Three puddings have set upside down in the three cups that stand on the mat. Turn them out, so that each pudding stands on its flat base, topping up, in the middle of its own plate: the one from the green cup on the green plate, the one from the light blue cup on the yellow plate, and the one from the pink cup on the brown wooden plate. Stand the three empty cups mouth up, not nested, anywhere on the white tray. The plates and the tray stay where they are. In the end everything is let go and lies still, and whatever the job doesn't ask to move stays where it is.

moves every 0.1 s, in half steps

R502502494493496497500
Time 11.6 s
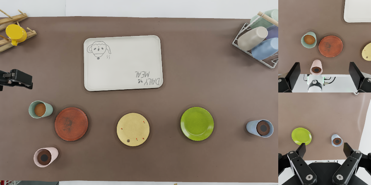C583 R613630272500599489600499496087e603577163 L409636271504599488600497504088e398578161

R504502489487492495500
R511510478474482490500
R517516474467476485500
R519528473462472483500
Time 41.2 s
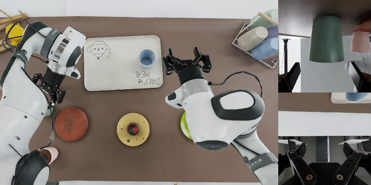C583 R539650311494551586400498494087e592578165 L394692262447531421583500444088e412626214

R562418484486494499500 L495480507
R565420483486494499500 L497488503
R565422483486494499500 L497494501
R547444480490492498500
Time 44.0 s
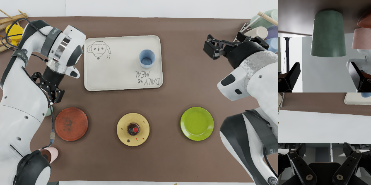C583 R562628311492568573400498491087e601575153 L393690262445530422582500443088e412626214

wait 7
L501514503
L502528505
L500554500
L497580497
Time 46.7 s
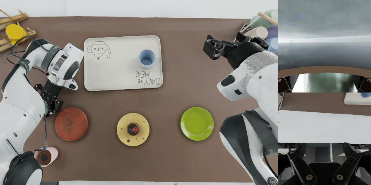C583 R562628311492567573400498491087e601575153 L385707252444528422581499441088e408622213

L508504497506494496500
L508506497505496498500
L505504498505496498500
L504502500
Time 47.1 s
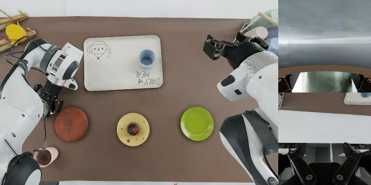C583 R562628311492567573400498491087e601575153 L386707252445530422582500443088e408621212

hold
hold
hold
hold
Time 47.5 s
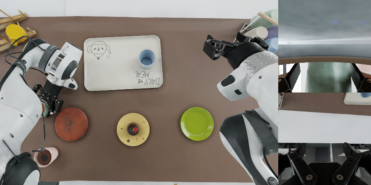C583 R562628311492567573400498491087e601575153 L386707252446531422582500443088e408620212

hold
hold
hold
hold
L498500499500500500460
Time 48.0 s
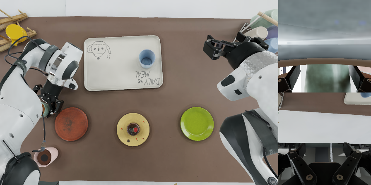C583 R562628311492567573400498491087e601575153 L386707252446531422582500443087e408620212

L498500499500500500460
L500500500500500500460
L500500500500500500460
L500500500500500500460
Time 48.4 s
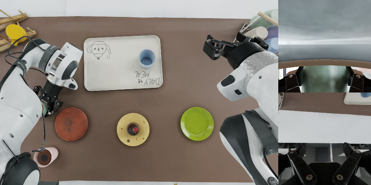C583 R562628311492567573400498491087e601575153 L386707252446531422582500443068e408620212

L500500500500500500460
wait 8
L500484500
L502468501
L523450501503508497490
L544434498508516497490
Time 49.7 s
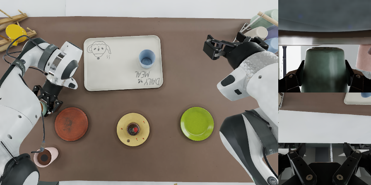C583 R562628311492567573400498491087e601575153 L387705253446533422582500443068e408618211

L564426495514528493490
L576426494520538493490
L578432494524544493490
L574438493524546494490
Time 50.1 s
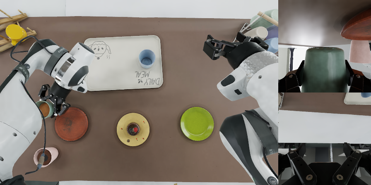C583 R562628311492567573400498491087e601575153 L400697253438544435573501432068e411607203

L571446494523546496490
L569456495523542496490
L569462499523540496490
L570466502521538495490
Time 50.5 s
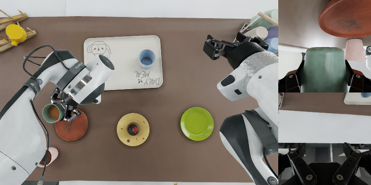C583 R562628311492567573400498491087e601575153 L414691251430554453559506419068e415597193

L571468505520538497490
L575470506520538497490
L577472507520536497490
L579472508520536497490
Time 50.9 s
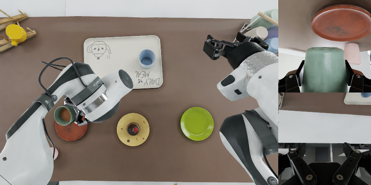C583 R562628311492567573400498491087e601575153 L427688251426561470545512412068e417592185

L581472508520534497490
L582474511520534497490
L582474511520532497490
L584476512520532497490
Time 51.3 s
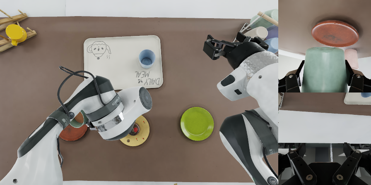C583 R562628311492567573400498491087e601575153 L441686250426566487533519407068e420590180

L584478512520532497490
L585478512520532497490
L587480513520532497490
L588480511520530497490
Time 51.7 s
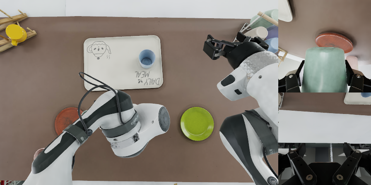C583 R562628311492567574400498491087e601575153 L456685250428569503521526406068e422589177

L590482512520530497490
L589482514520530497490
L591482515521530495490
L593482515521528495490
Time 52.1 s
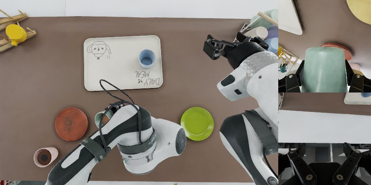C583 R562628311492567574400498491087e601575153 L470684249432571519509533406068e425589174

L595484516520528497490
L595486516520528497490
L598490518519528497490
L602494519519528497490
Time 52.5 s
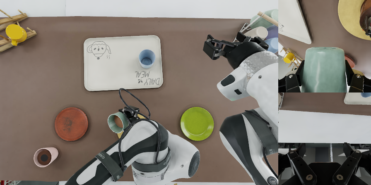C583 R562628311492567574400498491087e601575153 L483683248438571534498542409068e427589172

L606498521519526497490
L610500522519526497490
L612502521519526497490
L614502522519526497490
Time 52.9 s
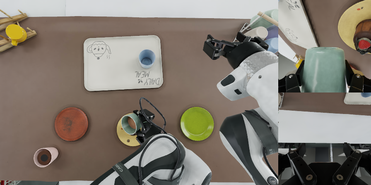C583 R562628311492567574400498491087e601575153 L496683248446570548488549414068e431590172

L614504522519524495490
L616504522517524494490
L616504522517524494490
L616504522519526495490
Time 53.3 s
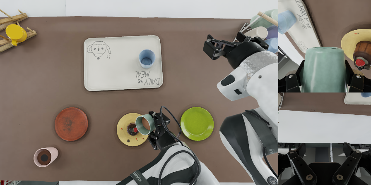C583 R562628311492567574400498491087e601575153 L511684248456568559479556420068e435593172

L616506522519526495490
L617506521519526495490
L617508521519524495490
L616508522521524495490
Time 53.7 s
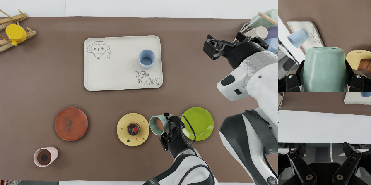C583 R562628311492567574400498491087e601575153 L524685247466565568472563427068e439596173

L616508522521524495490
L618510523522526494490
L618512523522526494490
L615512524524526494490
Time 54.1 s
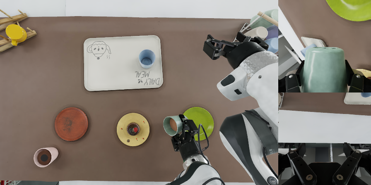C583 R562628311492567574400498491087e601575153 L541688247481559578465570438068e445601173

L615512524524526494490
L615512524524526493490
L615514524524528493490
L615514524527528491490
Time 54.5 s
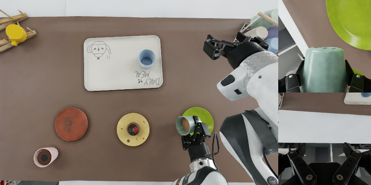C583 R562628311492567574400498491087e601575153 L553690246494554584461576449068e450605174

L609514524526528493490
L599514522524524493490
L588510522522522494490
L566502524519514497490
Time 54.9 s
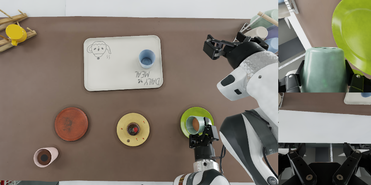C583 R562628311492567574400498491087e601575153 L567694246509546588458582462068e454611174

L557498525517512496490
L551496524517510496490
L551496523517510496490
L547498523516510498490
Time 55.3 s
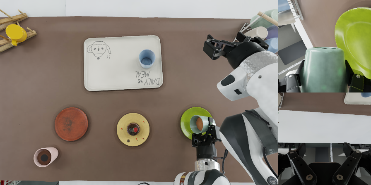C583 R562628311492567574400498491087e601575153 L571695246514543589457584466068e456613174

L546498520516510498490
L543498521516508498490
L543496521516508498490
L543496521516508498490
